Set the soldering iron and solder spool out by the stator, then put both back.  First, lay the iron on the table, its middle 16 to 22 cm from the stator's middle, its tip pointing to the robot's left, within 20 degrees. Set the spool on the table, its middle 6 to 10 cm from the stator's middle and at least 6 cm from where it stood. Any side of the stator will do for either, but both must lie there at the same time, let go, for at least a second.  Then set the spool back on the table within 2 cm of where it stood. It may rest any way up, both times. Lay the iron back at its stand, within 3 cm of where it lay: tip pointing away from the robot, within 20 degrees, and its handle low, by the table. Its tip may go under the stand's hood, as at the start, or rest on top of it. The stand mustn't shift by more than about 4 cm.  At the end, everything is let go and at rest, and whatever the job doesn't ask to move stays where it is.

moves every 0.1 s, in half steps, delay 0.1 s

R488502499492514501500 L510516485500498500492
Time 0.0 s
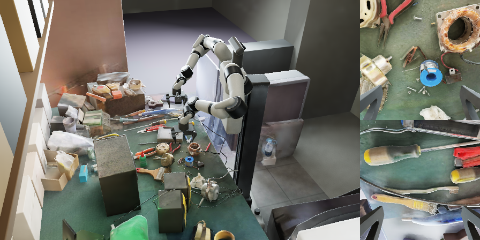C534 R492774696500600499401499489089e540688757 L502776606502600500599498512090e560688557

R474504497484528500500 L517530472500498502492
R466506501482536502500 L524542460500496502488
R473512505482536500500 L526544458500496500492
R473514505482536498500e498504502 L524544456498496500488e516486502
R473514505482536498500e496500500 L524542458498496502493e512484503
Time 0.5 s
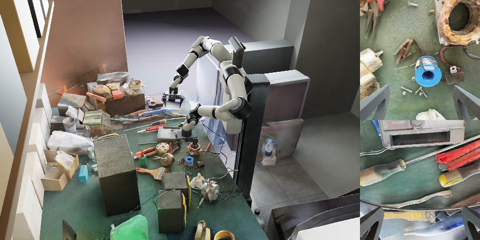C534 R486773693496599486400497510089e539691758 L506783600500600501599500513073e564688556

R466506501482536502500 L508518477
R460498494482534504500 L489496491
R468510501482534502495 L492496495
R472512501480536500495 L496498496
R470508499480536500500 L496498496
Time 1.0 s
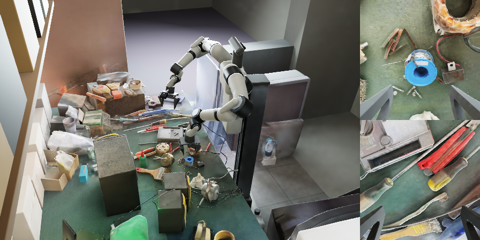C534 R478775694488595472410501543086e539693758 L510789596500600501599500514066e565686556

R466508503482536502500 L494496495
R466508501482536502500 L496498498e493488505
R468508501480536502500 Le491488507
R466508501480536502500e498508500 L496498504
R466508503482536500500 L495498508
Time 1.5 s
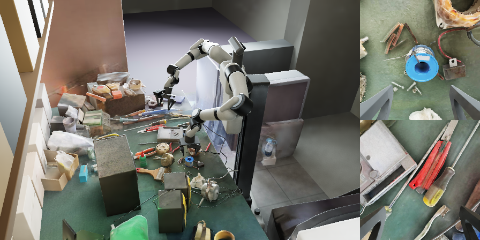C534 R470775693476589461426510567084e539697759 L509789594500600500599500515066e565685557

R467510505482536500495
R464504500482536502495
R454510500485536505500
R440512500489538507500
R428510493491536509500
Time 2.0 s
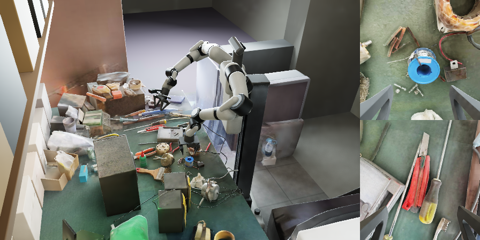C534 R460777694461583460450518585079e538700758 L509788595499600500599501515066e565685557

R426512493495534510500
R446510493497524508500e465498470 Le493490505
R446506493497524508500 Le493490507
R422494496497530512500 L494496499
R422480496501524514500 L494498499
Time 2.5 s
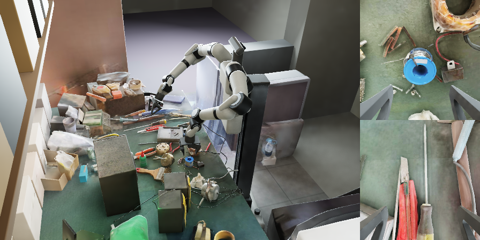C534 R447783694448580469473519594079e529701750 L509789595500600501599500515066e564684558

R423476484498522516500e450458433 L504502500
R435496486499524512500
R443506490499522510500
R467500487497510506500
R477504492500508504500
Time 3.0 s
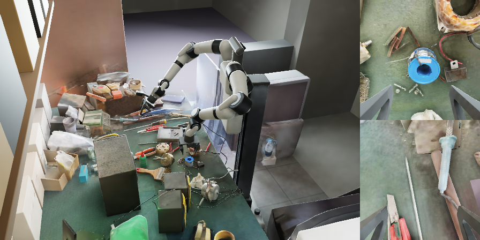C534 R432783693436574480490517598079e518693736 L509788595499600500599501515066e564683558

R478516502500510502500e483504470
R480520502500510502500
R481510492498506502500
R484510496498506502500
R486510501498508500500
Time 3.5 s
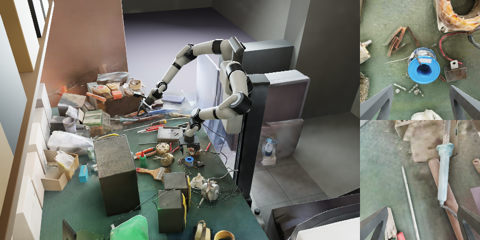C534 R427785693433573485495516599079e515694730 L509788595499600500599501515066e564683558

R492514499498508500500e490504481 Le493492505
R492512497498506500500e490502479 Le493490505
R492510497 L494496499
R486502499498504502500 L494496499
R490504499
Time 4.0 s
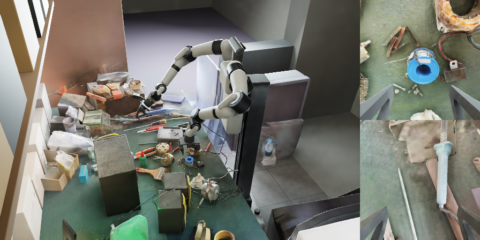C534 R426788694433573487498516599079e513695727 L509789595500600500599500515066e563682558

R492502495 L504502500
R496502496
R498502498
R498504500
R498504500
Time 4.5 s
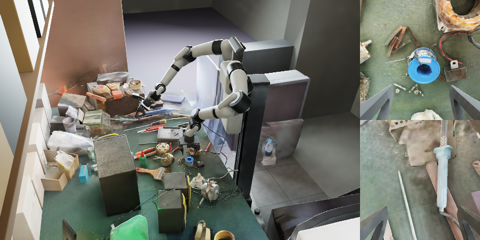C534 R425788693432572487498516599079e513695727 L509788595499600500599501515066e563682558

hold
hold
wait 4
R479512508496504502490 L502520500
R460524516492506501490 L504538500
R454536520490506501485 L508548503
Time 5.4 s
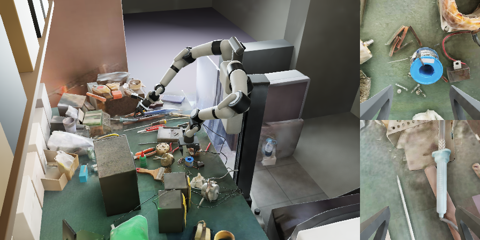C534 R421788695431571487501519598072e512698725 L508790594498600500599502515066e562683559

R456542516490506499490 L508548505
R457544512488506499484 L504540504
R455542508488504501490 L504534502
R467540505492502499491 L500526502
R482542498496500498500 L498520500
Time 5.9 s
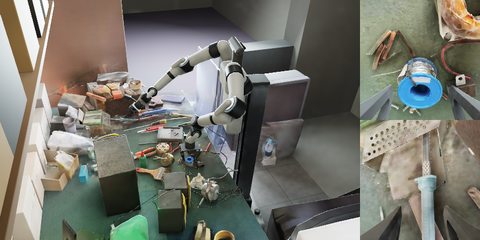C534 R407796701428568486509529595047e508709715 L510801595500600500599500515066e559689558

R495538487 L496510502
R504534482 L496504502
R505528486 L496500500
R505522490 L496500498
R505514492500496498460e498506500 L496500498500500500460
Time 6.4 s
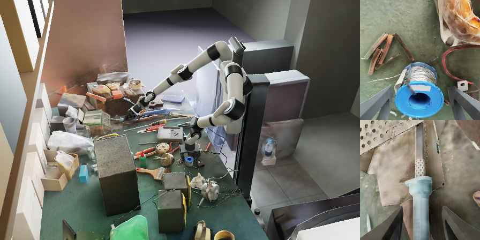C534 R405803701428568485509531595044e506715703 L510802595500600501599500515066e558691559

R505508494500496498460e501504508 L496500498500500500460
R502502496500498500471 L498500498498500500460
R502502502502498500484 L502500500500500500460
R502502502502498498484 L502500502500500500460
R502502502502498498484 L502500500500500500460
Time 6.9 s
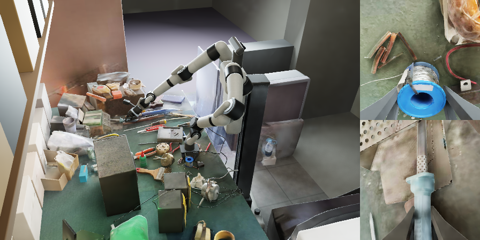C534 R405804699428568483508532595017e506715702 L509802595500600500599500515048e558691559

R506488501501496494490 L502488498
R510476501499494486490 L502474498
R508466503500496482490 L500464500
R504460504499496486490 L494460495
R496468504501498494490e498478520 L496474496
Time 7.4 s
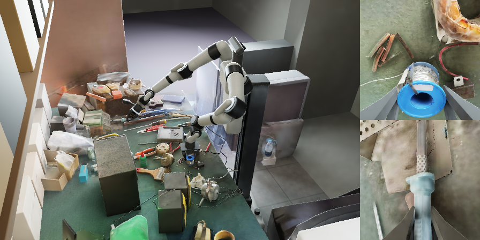C534 R409802698437575480508531595017e506712704 L510799596500600501599500514048e559689558

R491480507 L498488496
R495492508 L500496498
R500496504 L500496498
R500496504 L500496498
R497496506 L500496498
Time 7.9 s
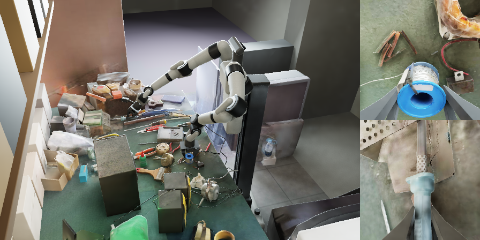C534 R408799698438576480508531595017e506710706 L509797595499600501599501514048e560687558

R498498504 L500496498
R498496500
hold
R498498496
hold
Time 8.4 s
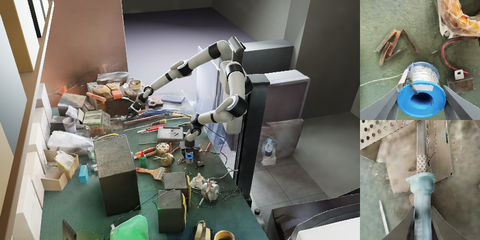C534 R408799698438576480508531595017e506710708 L509796595499600500599501515048e560687558

hold
R526490499498494498490 L497484506500502498490
R553482495499490494490 L493466509
R565474508503490494490 L489472511500518502490
R558462520504490500490 L489486507500530502490
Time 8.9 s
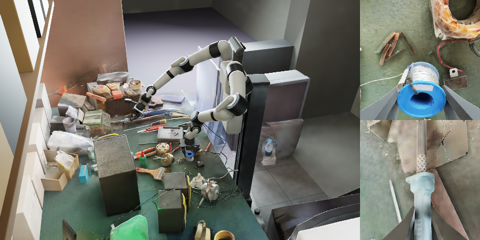C534 R417799694443578475503532595017e508706717 L509793597501600501599499512048e561685559

R538470518504492502490 L495496506500524500490
R538474504503486506490 L494498503500522502490
R551470495507478511490e529466553 L487500505500530502490
R549474491505478507490e528470545 L489498505500526502490
R548478501505480509490 L489502507498526502490
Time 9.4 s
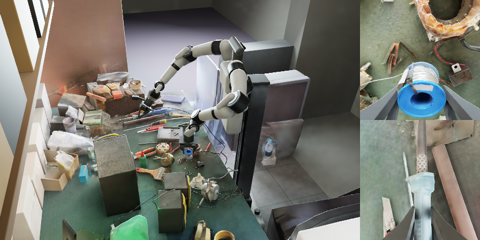C534 R430792693444577469487528595017e514696730 L508791599500600501599500489048e561682559

R552474499509476513490 L489502513500534500490
R549486493505480507490 L489502513500526500490
R547490489503478508490 L489502511500526502490
R555488487503470512490 L487504513500534502490
R549496493504478504490 L491504509500526500490
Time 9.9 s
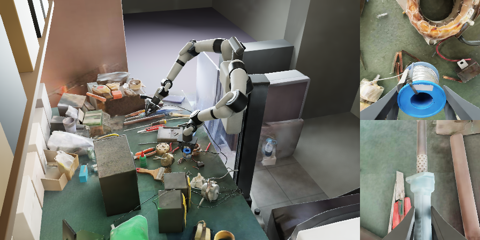C534 R443788691445574462467521592017e520689737 L507791601500600501594500466048e560682560

R547500495504480504490 L489502511500526500490
R554492485503472510490 L489502513500534500490
R551498489501476506490 L491502511500526500490
R551504493504478504490 L491502511500526500490
R556496485503472510490 L489504511498532500490
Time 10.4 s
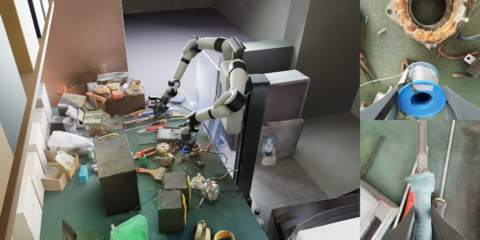C534 R456789689450573454447517583017e524685741 L505791604500600501584500445048e558682561

R550496487501478506490 L491504511498526502490
R553502489502478504490 L491504513500526502490
R560496486503470508490 L491504513500534500490
R551498489501478506490 L489502511500526500490
R551500489501478506490 L489502511500526500490
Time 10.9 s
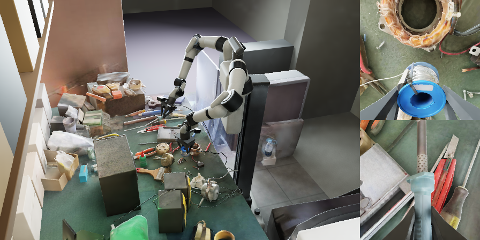C534 R470789686457572445429510570017e528682743 L504792607501600501568500427048e555682562

R560498486503472510490e522500520 L487502513500532500490
R551502489504478504490e522506524 L487500511500526502490
R551506493504482504490 L486500515500526502490
R563504488503472506490 L486502515502534502490
R557504490502478504490 L487502513502526502490
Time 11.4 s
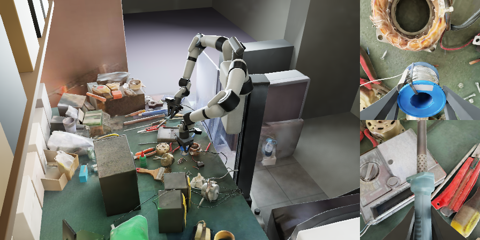C534 R483788682464571439415503553017e532682746 L503793609501600500549500413048e551683563

R549500491503478506490e520504518 L487500513500524500490
R558494484503472510490e526504523 L486500515500532500490
R551502489502482502490 L486500515502526502490
R561514494504480500490 L488500515502528502490
R569512489505472507490 L486502515500534500490
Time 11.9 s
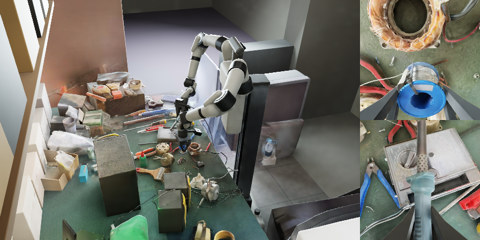C534 R495788679473570434406496534017e535682749 L501793612501600501528500404048e547684565

R557510490502478504490e516512518 L487500513500524500490
R548506485499480506490e518518520 L486500515502524502490
R558512486501478506490 L491502513500530500490
R573522491502480502490 L489502513500526500490
R568524487500478504490e507528513 L491500511502514502490
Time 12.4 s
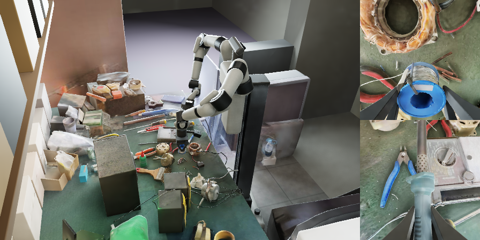C534 R509790677482571432402489514017e538684751 L499793614501600500505500400048e543685567

R560522482497478506490e509534515 L494500503
R562522484498484504490
R551522493500488502490
R541516490500488502490
R535514491500490502490e513524513
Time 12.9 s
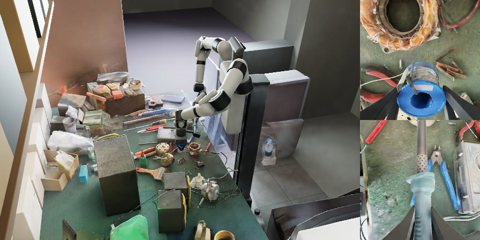C534 R521795674489570429401483499017e538689753 L499793615500600501502501400048e542685568

R533512491498490500490e517526516
R529510495498494498490
R524512500
R518508498500496500490
R518508496
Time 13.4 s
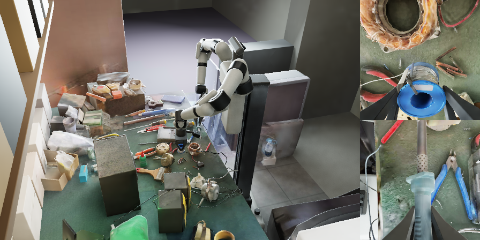C534 R526797672492569428402481493017e539693754 L498793615500600501501501400048e542685568

R520508496500496500490e513514509
R522508498e515514512
R520504496498496498490
R514506499
R510504499
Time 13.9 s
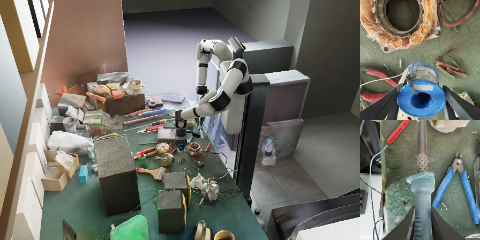C534 R528798671493569428403480490017e541695755 L498793615500600501501501400048e542685568

R510504499
R510504499
R510502499
R508502501
R506502501
R504502498
hold
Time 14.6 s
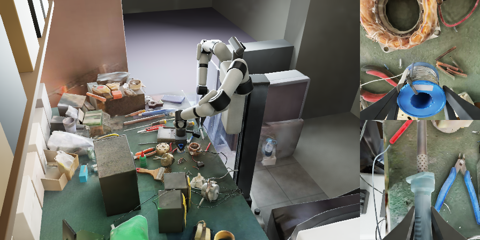C534 R529798671494569428402480490017e541695755 L498793615500600501501501400048e542685568

hold
hold
hold
R504520500 L502522504
R506542501 L499544508
R504540498 L503544508
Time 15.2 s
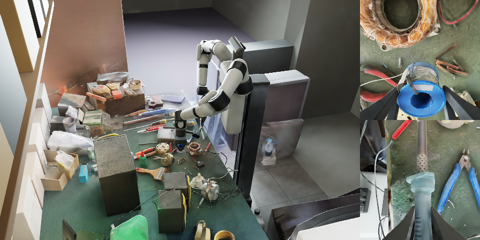C534 R531801673495570429402482489017e540696755 L497795615500600500501500400048e541686568

R497520488 L505532507
R493510489 L502520502
R493510493e506520505 L498518500
R492508495500500502517e508514505 L500512502500498500517
R498506500500502500517 L500506500500498500517
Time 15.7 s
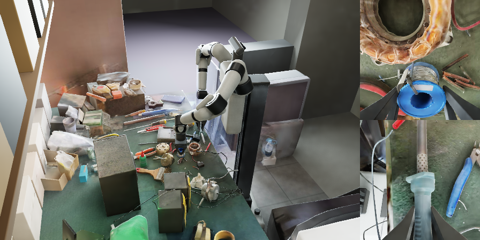C534 R531806671495568427403481489017e539703754 L498802616501600501500501400048e539691569

R502502502500502500514 L500502500500498500515
R504502500
R506502501
R506502501
R504502500
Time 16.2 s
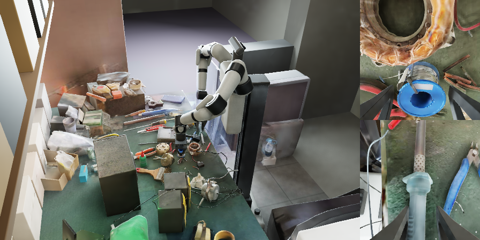C534 R530807671493568427403480490031e539703755 L498802616501600501501501400063e539691569

R504486500 L502476498
R504470502 L502450498
R499456510503502494505 L500432498
R484454521507506491500 L503432494
R482462522505508492507 L502460496
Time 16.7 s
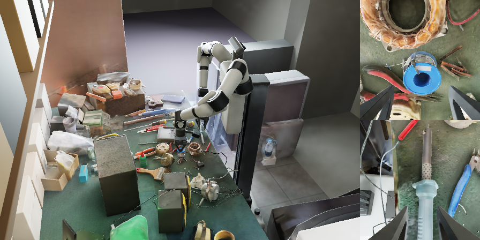C534 R532801672497569428402485490034e541699756 L497793616500600501501501400063e541686569

R488476519503506494505 L502486498
R493484513503504494500 L508500499
R491482505 L508500499
R489484505500504498500 L508500499
R491486507 L508500499
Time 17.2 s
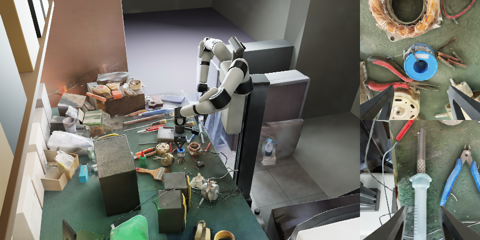C534 R531797675499571430401490492039e545692757 L496789616499600500501500400063e542683569

R493486505502504496500 L506500501
R493486505
R492488503
R491494505
R494494501
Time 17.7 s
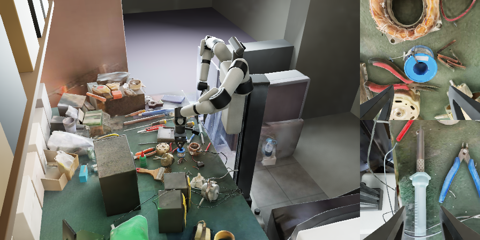C534 R531795676499572430400493494039e547689758 L497789616499600500501500400063e543683568

R494494499
R494494499
R492494499
R494496501
hold
hold
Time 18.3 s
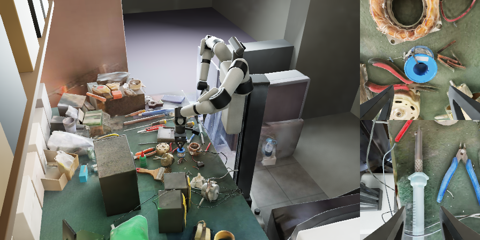C534 R530794676499572430400493494039e547689758 L497789616499600500501500400063e543683568

hold
hold
hold
hold
hold
hold
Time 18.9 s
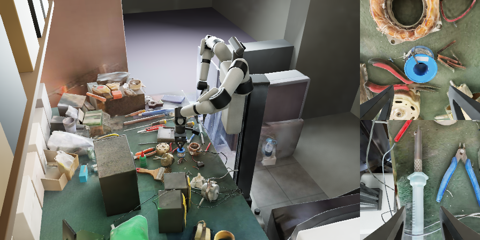C534 R530794676499572430400493494039e547689758 L497789616499600500501500400063e543683568

hold
hold
hold
hold
hold
